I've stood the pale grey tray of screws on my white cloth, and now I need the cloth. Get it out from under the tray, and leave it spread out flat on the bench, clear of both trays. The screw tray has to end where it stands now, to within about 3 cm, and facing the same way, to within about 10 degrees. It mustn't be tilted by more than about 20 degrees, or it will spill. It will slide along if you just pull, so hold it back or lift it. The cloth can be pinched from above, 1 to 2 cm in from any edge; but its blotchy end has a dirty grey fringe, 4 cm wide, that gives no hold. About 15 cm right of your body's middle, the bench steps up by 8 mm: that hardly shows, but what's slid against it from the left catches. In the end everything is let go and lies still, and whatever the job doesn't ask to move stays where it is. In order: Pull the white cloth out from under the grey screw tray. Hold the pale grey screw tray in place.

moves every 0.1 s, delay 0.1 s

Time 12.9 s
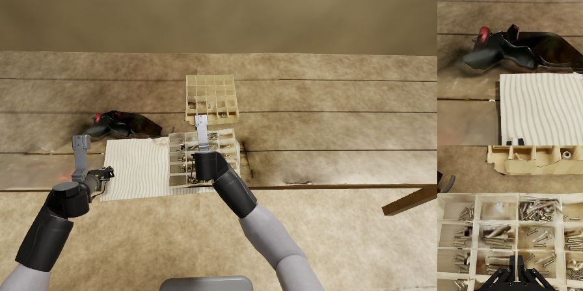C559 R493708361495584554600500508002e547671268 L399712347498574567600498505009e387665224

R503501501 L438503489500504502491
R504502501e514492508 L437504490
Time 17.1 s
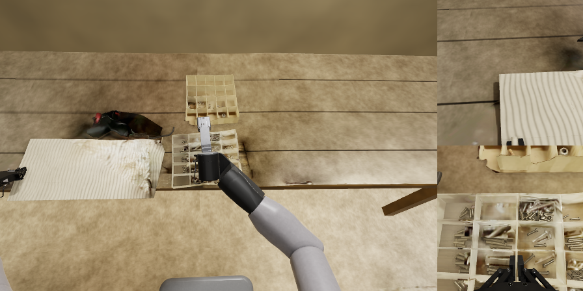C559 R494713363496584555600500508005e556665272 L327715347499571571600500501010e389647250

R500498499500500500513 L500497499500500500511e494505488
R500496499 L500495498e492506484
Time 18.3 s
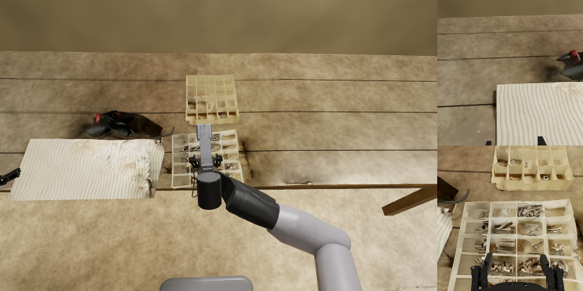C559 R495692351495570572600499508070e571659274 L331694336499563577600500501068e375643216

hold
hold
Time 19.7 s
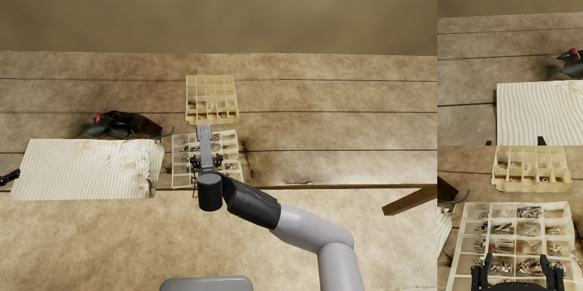C559 R495692351495569572600499508070e572658274 L331694336499563577600500501068e375643215

done
